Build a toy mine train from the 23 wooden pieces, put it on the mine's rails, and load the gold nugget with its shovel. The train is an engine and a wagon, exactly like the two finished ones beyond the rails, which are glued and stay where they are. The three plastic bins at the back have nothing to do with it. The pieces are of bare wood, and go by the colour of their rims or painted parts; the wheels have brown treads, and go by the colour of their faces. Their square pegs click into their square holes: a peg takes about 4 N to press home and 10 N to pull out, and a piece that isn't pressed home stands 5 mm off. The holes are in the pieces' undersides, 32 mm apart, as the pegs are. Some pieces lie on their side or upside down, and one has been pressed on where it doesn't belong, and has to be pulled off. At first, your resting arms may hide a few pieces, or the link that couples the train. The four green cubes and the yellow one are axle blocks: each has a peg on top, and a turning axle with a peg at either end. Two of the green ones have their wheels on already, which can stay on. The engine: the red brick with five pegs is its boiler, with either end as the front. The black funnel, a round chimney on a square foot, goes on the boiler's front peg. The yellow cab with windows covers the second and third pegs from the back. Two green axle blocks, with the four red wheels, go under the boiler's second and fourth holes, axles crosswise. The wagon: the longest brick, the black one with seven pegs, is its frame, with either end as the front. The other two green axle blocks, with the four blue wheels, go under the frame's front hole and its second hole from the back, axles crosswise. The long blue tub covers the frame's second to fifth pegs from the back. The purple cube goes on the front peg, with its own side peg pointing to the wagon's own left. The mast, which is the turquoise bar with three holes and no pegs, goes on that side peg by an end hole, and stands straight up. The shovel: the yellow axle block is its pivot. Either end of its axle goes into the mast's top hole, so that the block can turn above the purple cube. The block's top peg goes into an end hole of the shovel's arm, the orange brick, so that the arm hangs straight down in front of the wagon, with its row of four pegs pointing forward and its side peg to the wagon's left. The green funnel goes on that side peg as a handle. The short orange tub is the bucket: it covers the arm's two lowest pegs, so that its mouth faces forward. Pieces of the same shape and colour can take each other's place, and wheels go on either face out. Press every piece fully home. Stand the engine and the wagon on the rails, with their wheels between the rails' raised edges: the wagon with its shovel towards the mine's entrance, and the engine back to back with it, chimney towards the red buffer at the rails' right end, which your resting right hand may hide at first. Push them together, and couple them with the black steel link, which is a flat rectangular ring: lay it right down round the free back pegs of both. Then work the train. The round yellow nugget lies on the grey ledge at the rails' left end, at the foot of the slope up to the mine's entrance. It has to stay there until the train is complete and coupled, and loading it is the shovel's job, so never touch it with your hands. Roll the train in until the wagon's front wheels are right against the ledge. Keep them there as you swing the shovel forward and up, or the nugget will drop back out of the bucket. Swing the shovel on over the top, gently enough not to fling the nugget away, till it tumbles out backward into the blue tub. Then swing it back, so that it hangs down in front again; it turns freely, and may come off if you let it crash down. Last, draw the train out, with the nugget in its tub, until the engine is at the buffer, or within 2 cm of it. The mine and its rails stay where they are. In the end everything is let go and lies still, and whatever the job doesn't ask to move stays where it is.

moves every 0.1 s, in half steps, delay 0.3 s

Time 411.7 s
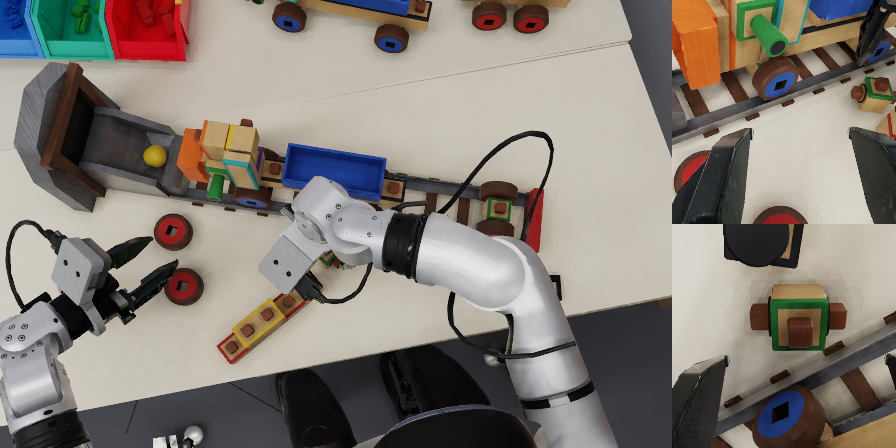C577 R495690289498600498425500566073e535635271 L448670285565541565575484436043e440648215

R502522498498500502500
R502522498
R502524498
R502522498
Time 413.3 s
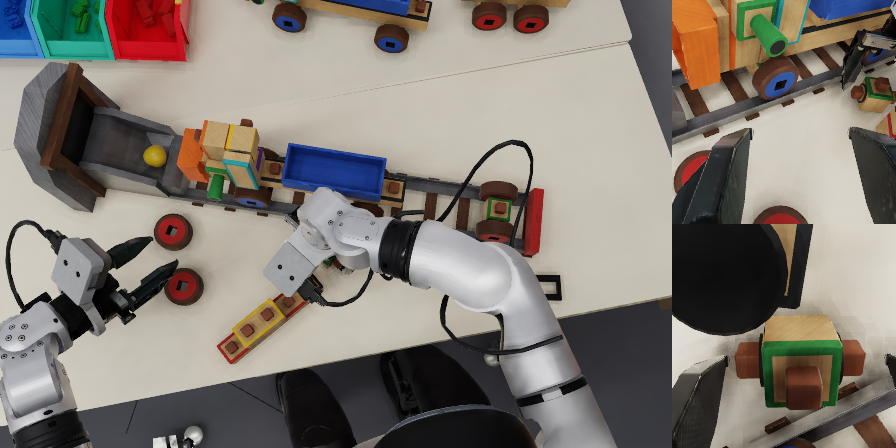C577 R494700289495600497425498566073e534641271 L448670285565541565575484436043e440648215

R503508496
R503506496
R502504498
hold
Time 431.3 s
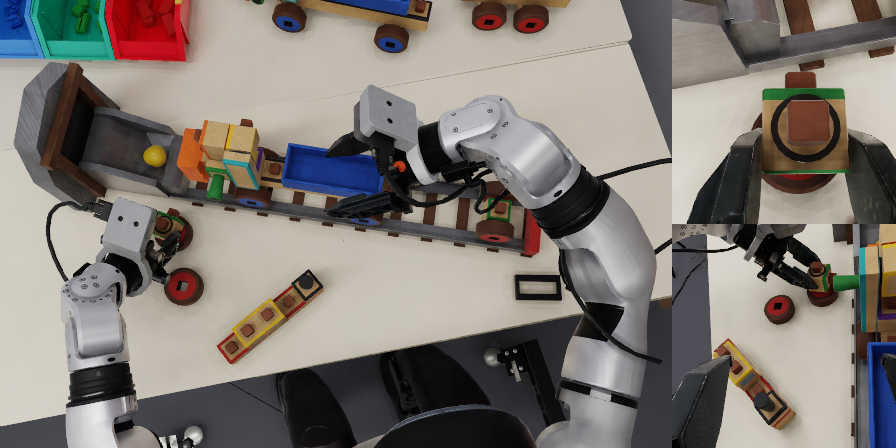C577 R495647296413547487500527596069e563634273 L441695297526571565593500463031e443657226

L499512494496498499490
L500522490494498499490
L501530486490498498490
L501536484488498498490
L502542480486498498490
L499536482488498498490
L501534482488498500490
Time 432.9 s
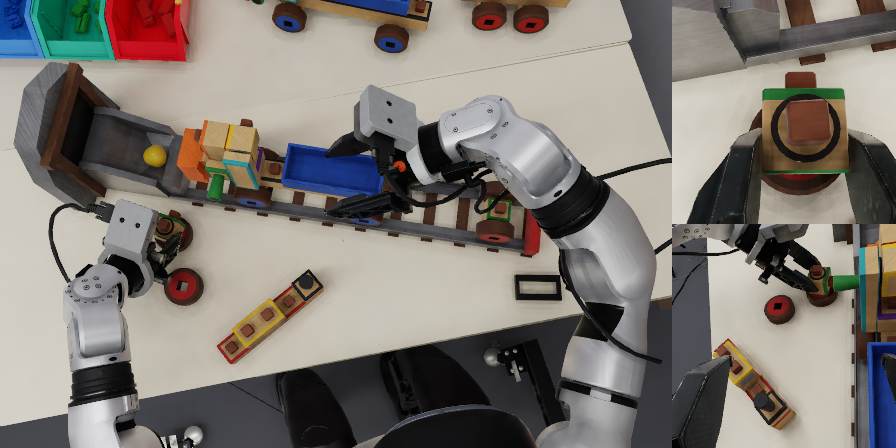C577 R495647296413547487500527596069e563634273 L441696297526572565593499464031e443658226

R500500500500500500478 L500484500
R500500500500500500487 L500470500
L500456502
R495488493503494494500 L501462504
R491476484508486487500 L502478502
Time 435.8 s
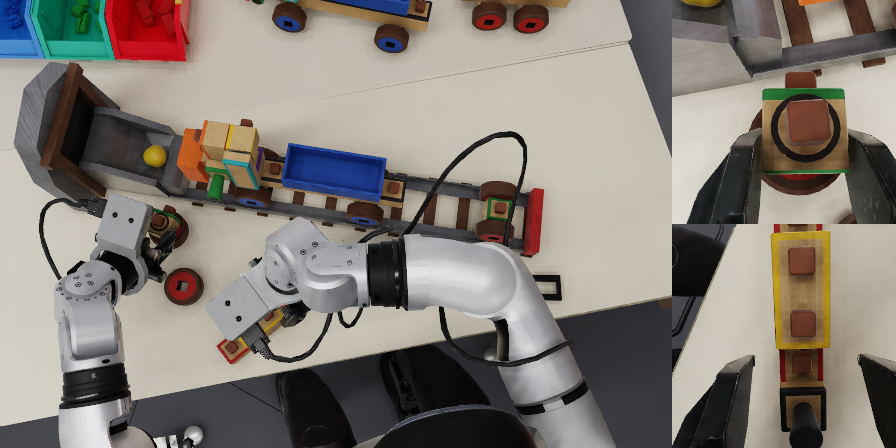C577 R479683267476595479437502578048e531633269 L441690297525572565593500464031e442655226

R499522504
R499522504505500497500
R501522506
R501522506
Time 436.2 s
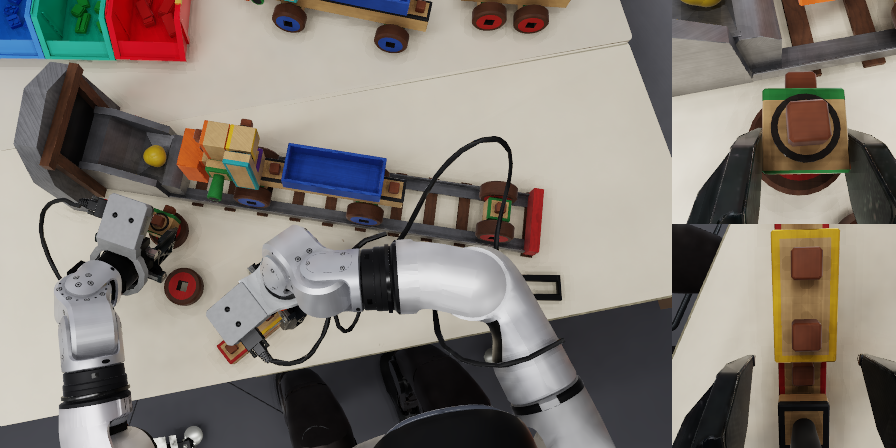C577 R478687267478595480436502577048e529635268 L441690297525572565593500464031e442655226

R501518506502500498500
R501512504
R503508507
R503506507
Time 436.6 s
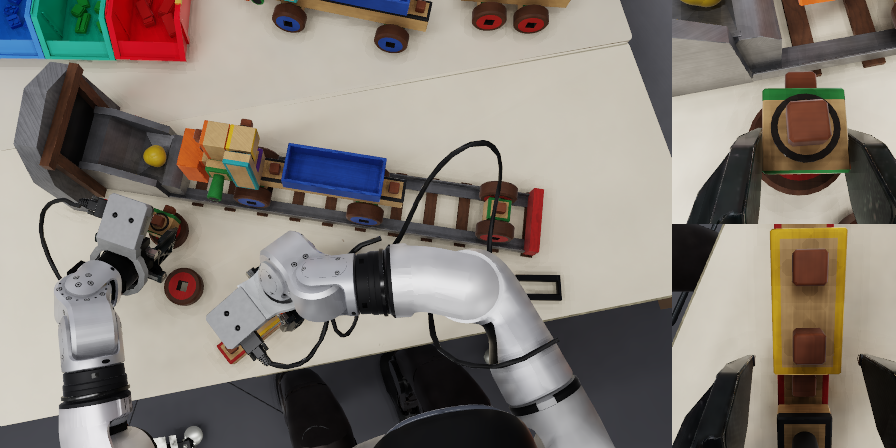C577 R478689266479596481435501576048e529636268 L441690297525572565593500464031e442655226

R503504507
R503504507
R501504504
R502502502
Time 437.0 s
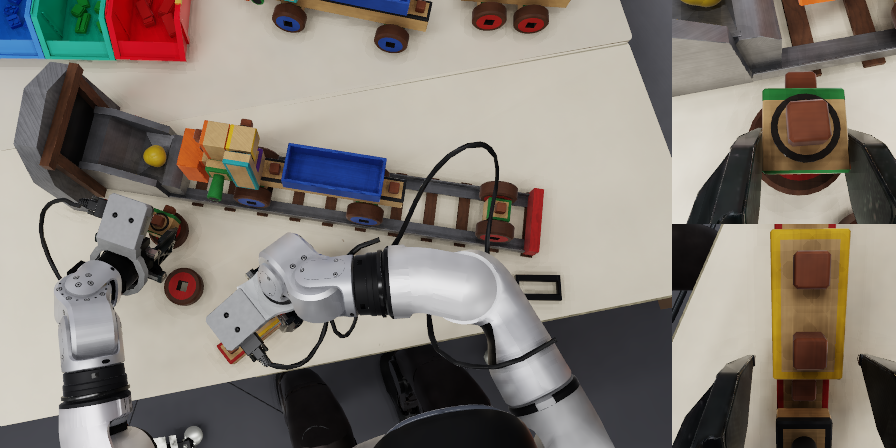C577 R478690266479596481435501576048e528637268 L441690297525572565593500464031e442655226

hold
hold
hold
R500506500
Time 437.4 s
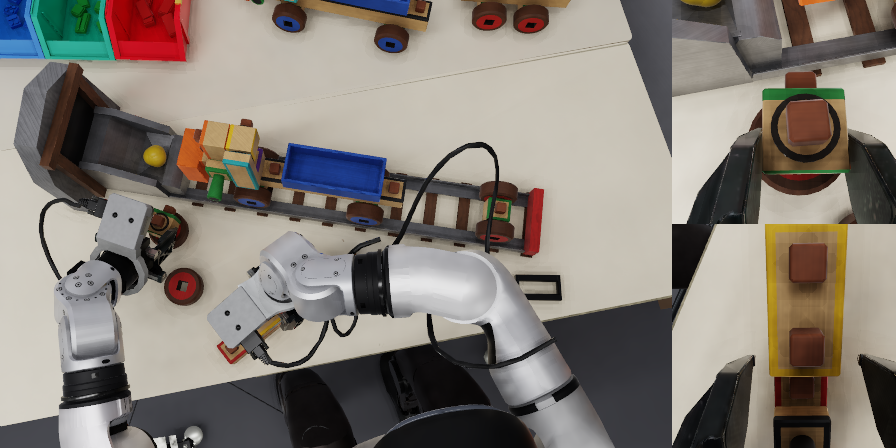C577 R478691267479596482436501576048e528637268 L441690297525572565593500464031e442655226

R498512500
R498516498502500500500
R496516497
R496516497504500503500
R497518495
R497518495
R497518495
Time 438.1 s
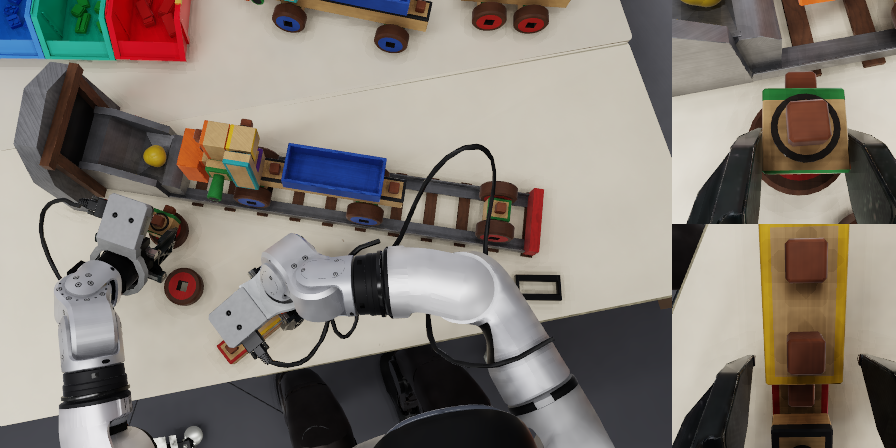C577 R478693267479596482436500577048e528639268 L441690297525572565593500464031e442655226

R495516495
R494516497
R494516497
R496518497502500500500
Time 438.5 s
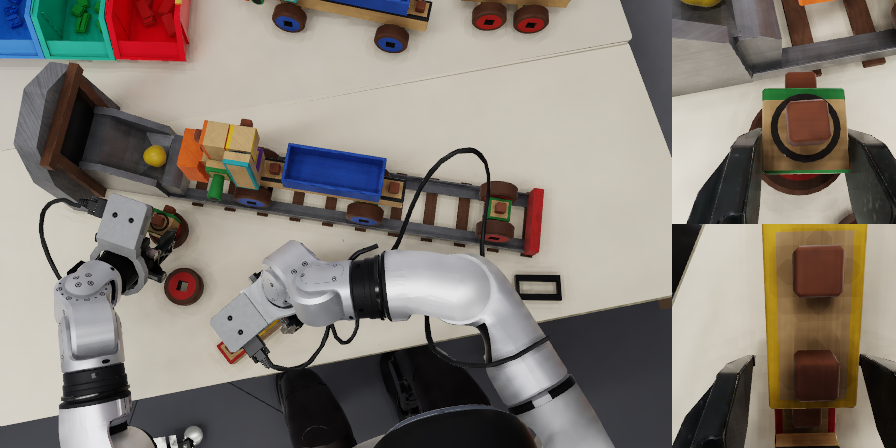C577 R478696266478596483436499577048e528641267 L441690297525572565593500464031e442655226

R496518497
R495518495
R494516497
R494516497
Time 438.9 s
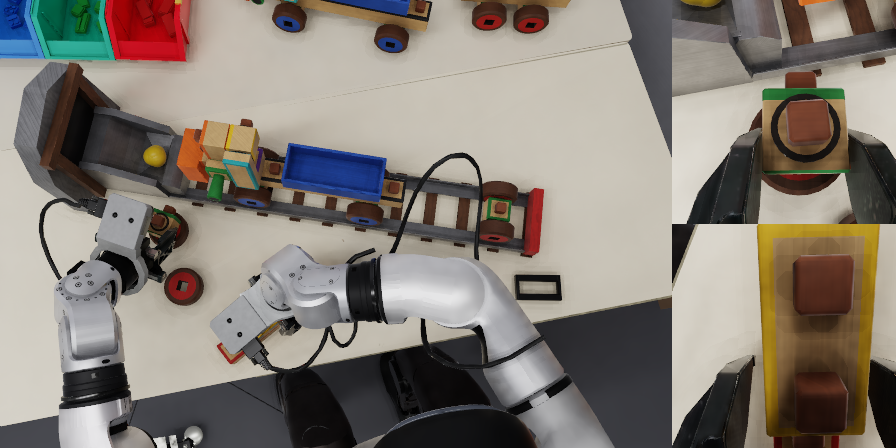C577 R477699266478596483436499577048e527643267 L441690297525572565593500464031e442655226

R494516497
R494518497
R496512497
R498506498
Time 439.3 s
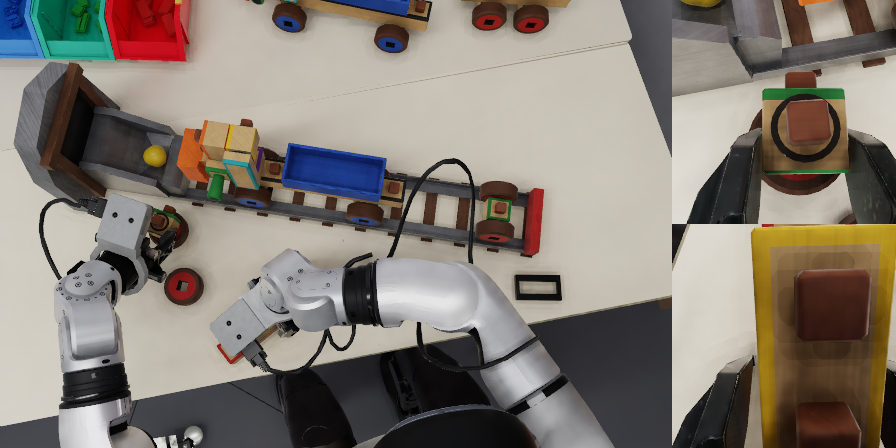C577 R476702265478596484436499577048e526645266 L441690297525572565593500464031e442655226

hold
hold
hold
R500502498500498500460
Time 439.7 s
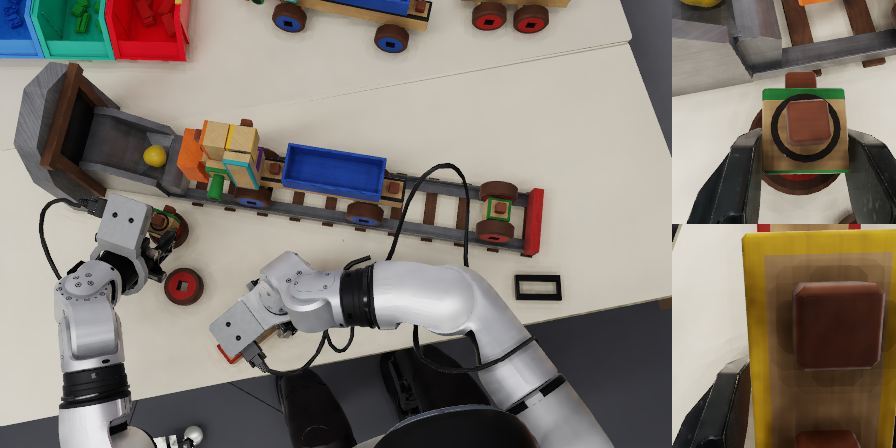C577 R476703265478596484436498577048e526646265 L441690297525572565593500464031e442655226

R500500498500498500460
R500500498500498500465
R500500500500500500470
R500500500500500500470
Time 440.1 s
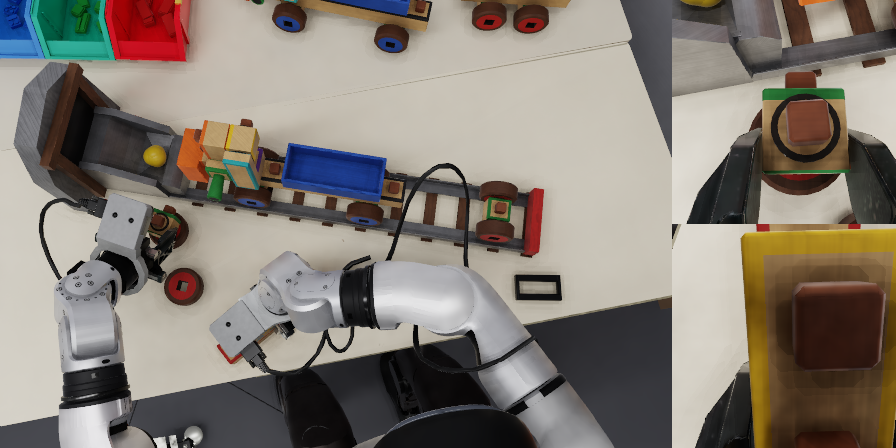C577 R476704265478596484436498577033e526646265 L441690297525572565593500464031e442655226

R500500500500500500470
R500492500
R500484500
R498468500
R498456500
R506450499498496510490 L516492493501508496490
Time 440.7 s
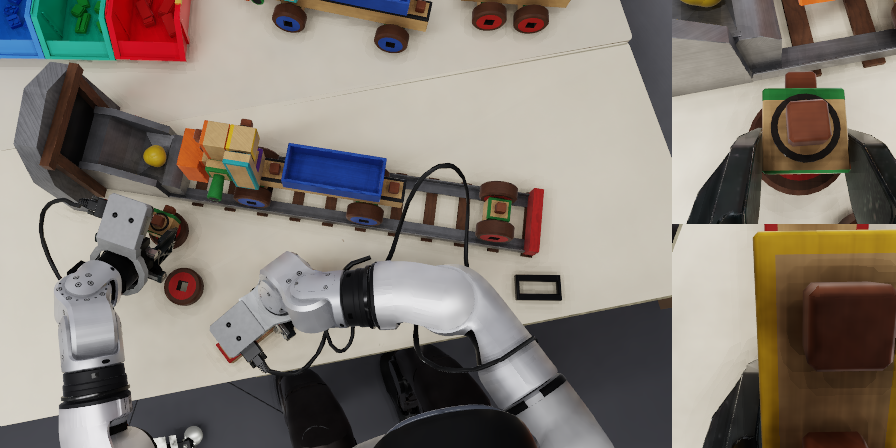C577 R476703265478596484436498577031e526645266 L441690297525572565593500464031e442655226

R516450501499492518490 L531484485499514492490
R528442503501484531490 L553474477499524486490
R531436499501478537490 L566466473499530482490
R535432498501476541490 L571464468500532480490
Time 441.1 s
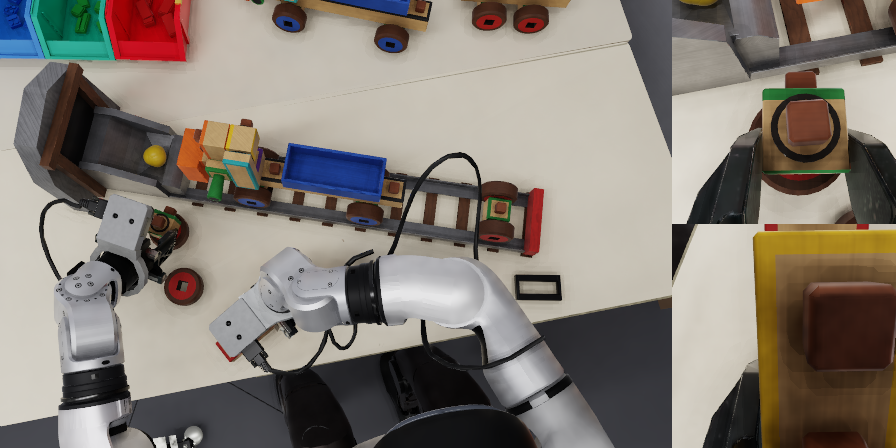C577 R477697267477596485435496576031e529642268 L442690297526572564593499463031e442654225

R532432494503474541490 L573464467500532480490
R533432498502474543490 L573462467500532480490
R535434500504472543490 L571462466498532479490
R535434500506472544490 L569464466498532479490
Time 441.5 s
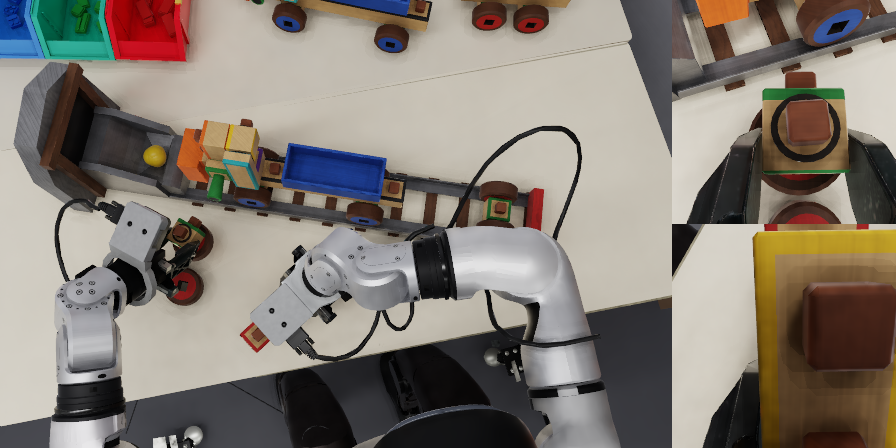C577 R485688270461591484431483570031e545638273 L452685292543569558585490448031e441652222

R535436500506472544490 L570466464498532479490
R534438502506472544490 L570464464498532479490
R534438504506472544490 L570464464498532479490
R533438506508474544490 L570462464498532479490
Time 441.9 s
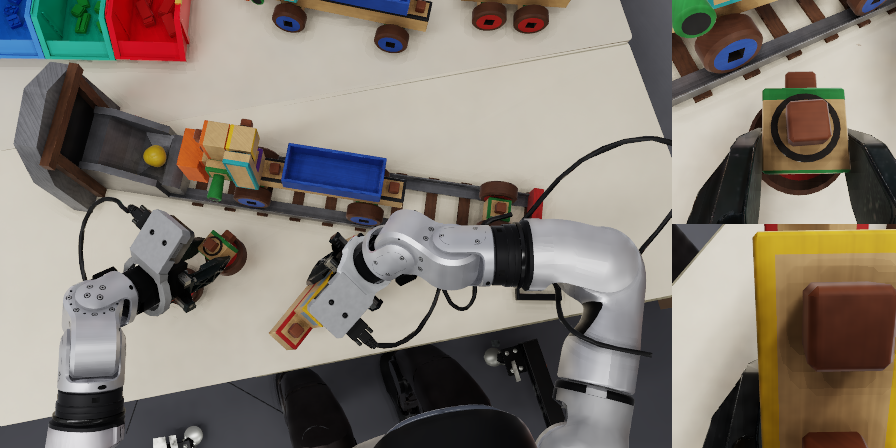C577 R494680271443580479429466561031e562638273 L464679286561563547572481433031e440650221

R535440510508476544490 L572460464500532480490
R535442510508476544490 L574460465498532479490
R533442510508476544490 L575462465498532477490
R530442512508476544490e514528488 L575462465496532477490
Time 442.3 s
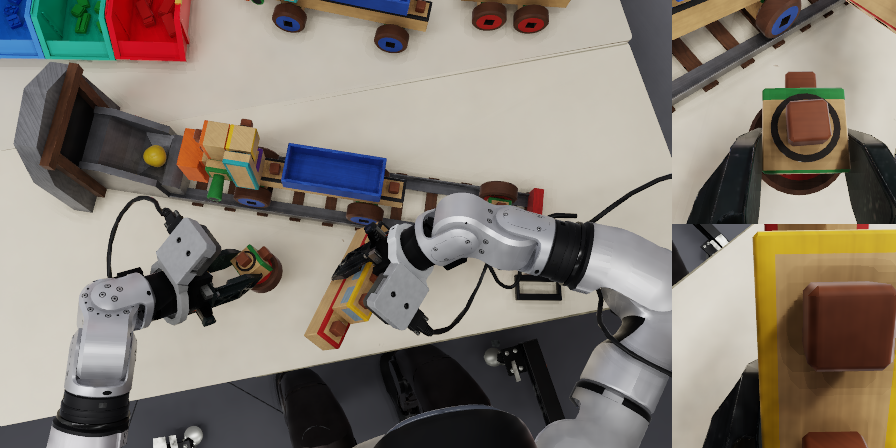C577 R501672272430566472431448551031e574640269 L476672280576556534555473421031e440650221

R529442509506478544490e507530493 L574466465496532479490
R517452509504486533490 L551478475494522487490
R513456508505490529490 L545482478494518489490
R511462506503490527490 L542484481494516489490
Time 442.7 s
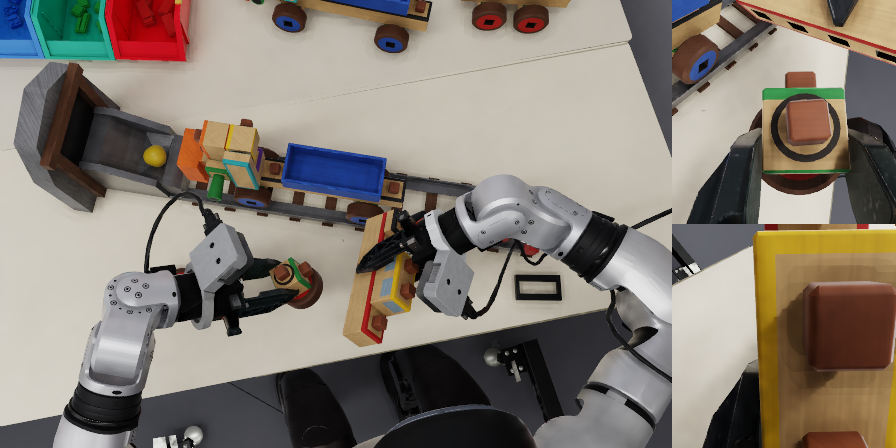C577 R508666273422550463438433540031e579644266 L488665274587546519536468413031e441650224

R511464506503490527490 L544482480496518487490
R509466506502492525490 L538486482496514489490
R506470503501494518490 L525490488497510493490
R506474503501496516490 L522492492497508493490
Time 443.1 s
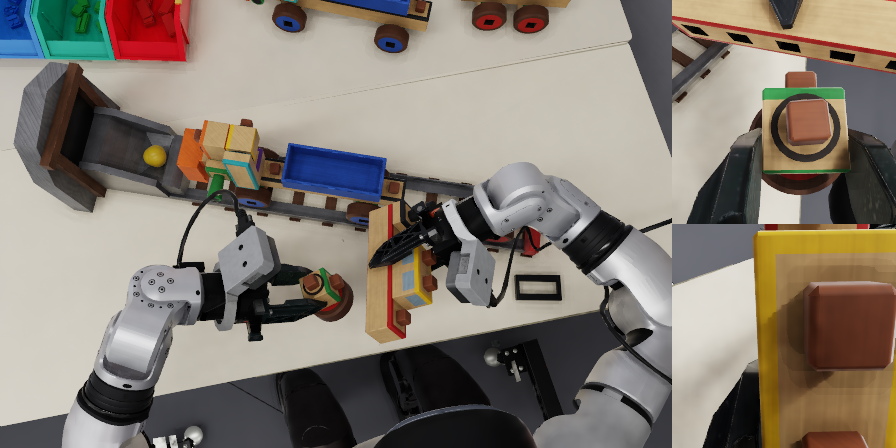C577 R510662275419540458445424534031e579647265 L496661271591541508524465409031e442651227

R503476505501498514490 L519494493497508495490
R503476505499498514490 L520492491497508493490
R503476505499498514490 L518492493497508495490
R504478503499498514490 L518494493497506495490
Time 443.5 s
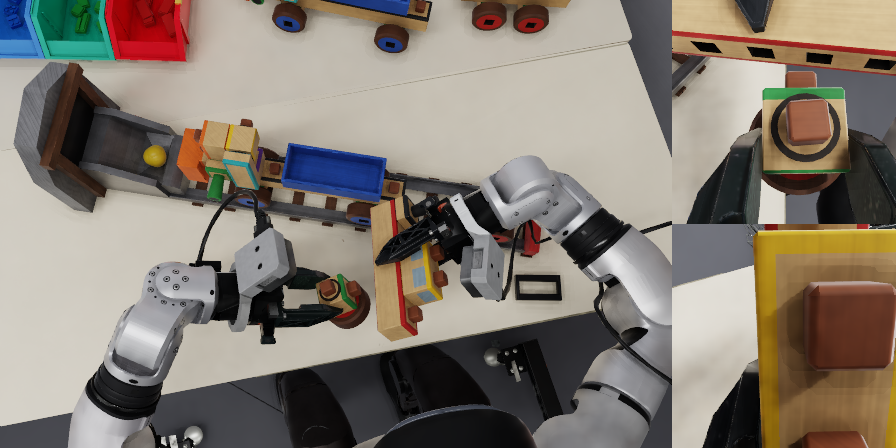C577 R512660275418534455450419531031e578648266 L500659269593537503517464408031e443652230

R504478503499498514490 L519494493497506495490
R502478502500498512490 L516496493497506495490
R499480504500500510490 L511496496497504495490
R499484504501500506490 L507498497
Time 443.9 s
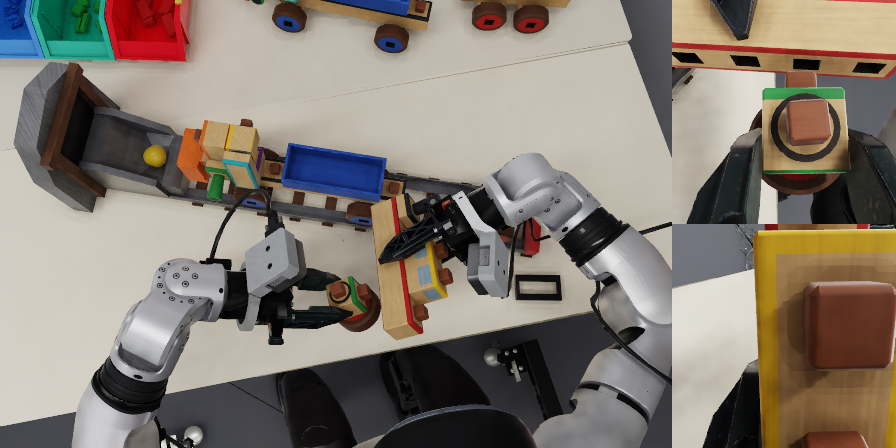C577 R512659275417531453453417530031e577649266 L503658268593536500514464408031e443652231

R499484504499500506490 L504500499
R499484504499500506490 L504500499
R498482502499502508490 L504500499
R500486502
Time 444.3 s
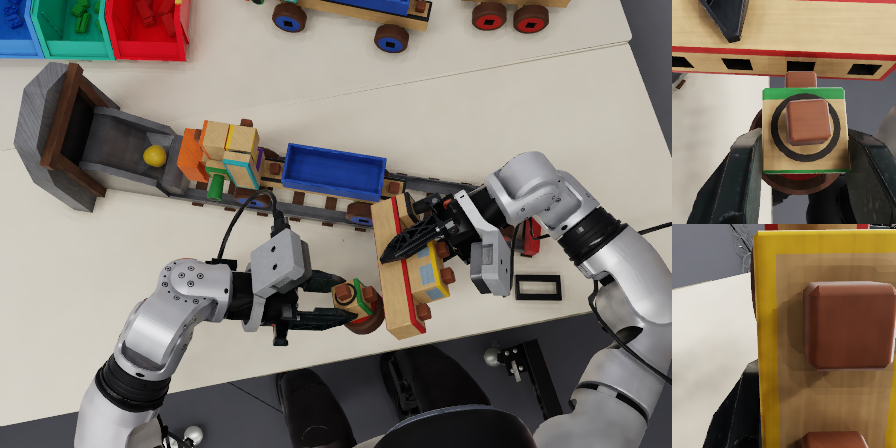C577 R513658275417529452454417530031e577650266 L504657268594535498512463408031e444653232

R500490500
hold
hold
hold
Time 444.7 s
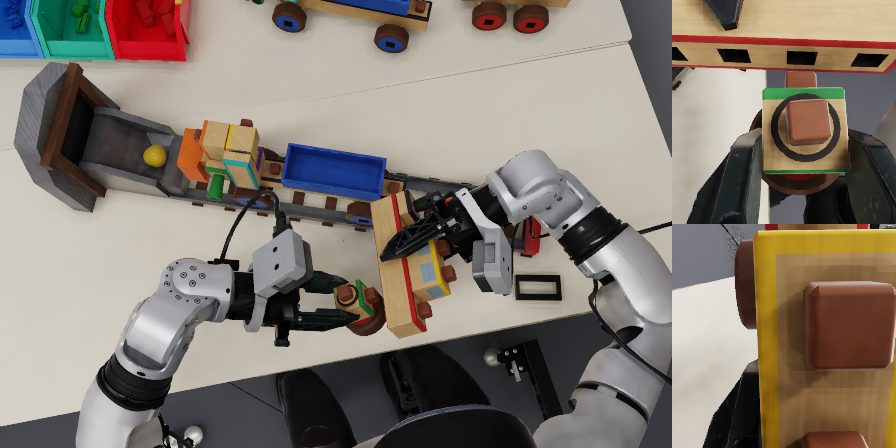C577 R512657275416527453456415530031e577650266 L505657267594534497511462408031e444653232

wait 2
R494502501497494504490
R489502502497490508490
R487504502497492506490
R490506500
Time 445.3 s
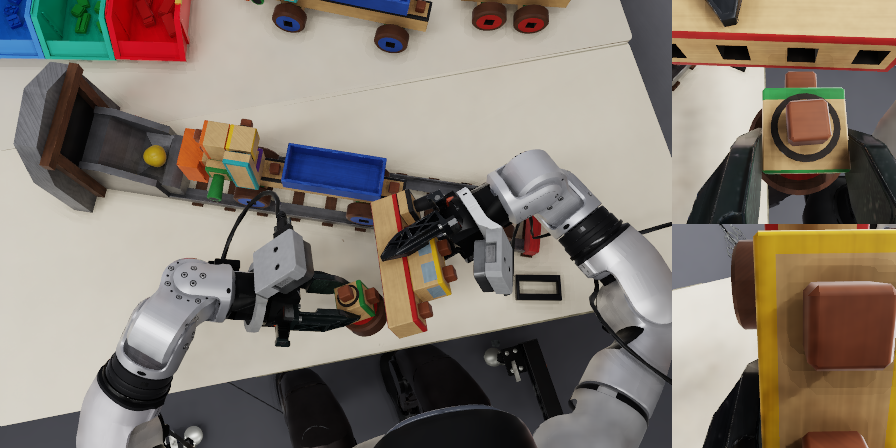C577 R512656275416526452456415530031e577650266 L505657267594534497511462408031e444653232

R494508499
R496508499
R498506500
R498506500
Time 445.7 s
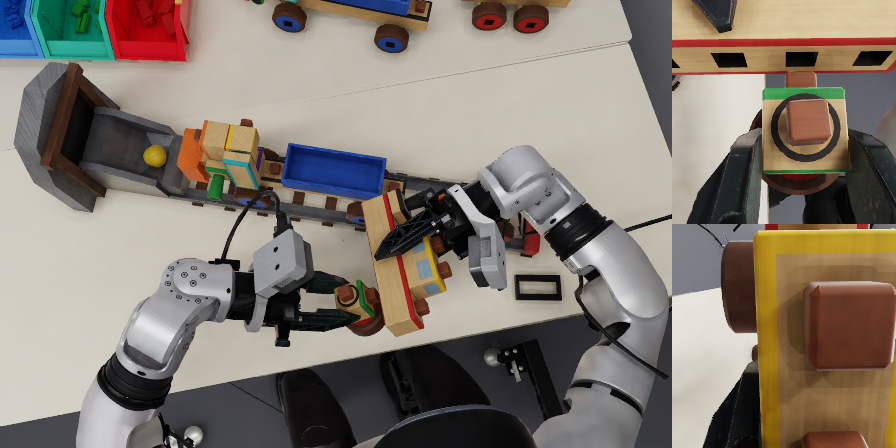C577 R511656275417522449459414530031e574651268 L505657267594534497511462408031e444653232

R498506498
R498506498
R498504500
hold
hold
